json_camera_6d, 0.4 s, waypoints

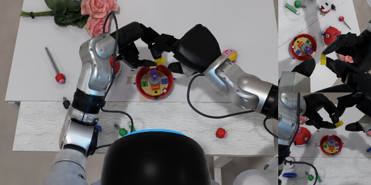R 58 -73 696, -54 10 84, -69 -62 -37, 31, tips -10 58 127, -14 97 125, -48 36 55. L 36 -72 730, 76 60 25, 48 -77 41, 9, tips 16 77 121, 16 92 126, 51 47 52. Camera 845, -6 -35 -93
{"right": {"position": [0.058, -0.073, 0.696], "rotation": [-0.481, 0.779, -0.402, -0.694, -0.619, -0.368], "gripper": 0.031, "thumb": [-0.010, 0.058, 0.127], "index": [-0.014, 0.097, 0.125], "middle": [-0.048, 0.036, 0.055]}, "left": {"position": [0.036, -0.072, 0.730], "rotation": [-0.443, 0.189, 0.876, 0.482, -0.774, 0.411], "gripper": 0.009, "thumb": [0.016, 0.077, 0.121], "index": [0.016, 0.092, 0.126], "middle": [0.051, 0.047, 0.052]}}

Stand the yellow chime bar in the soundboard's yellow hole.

{"right": {"position": [0.052, -0.072, 0.712], "rotation": [-0.490, 0.773, -0.403, -0.691, -0.626, -0.360], "gripper": 0.028, "thumb": [-0.010, 0.057, 0.127], "index": [-0.014, 0.097, 0.125], "middle": [-0.048, 0.036, 0.055]}, "left": {"position": [0.036, -0.072, 0.730], "rotation": [-0.444, 0.189, 0.876, 0.482, -0.774, 0.411], "gripper": 0.000, "thumb": [0.016, 0.076, 0.121], "index": [0.016, 0.092, 0.126], "middle": [0.051, 0.047, 0.052]}}
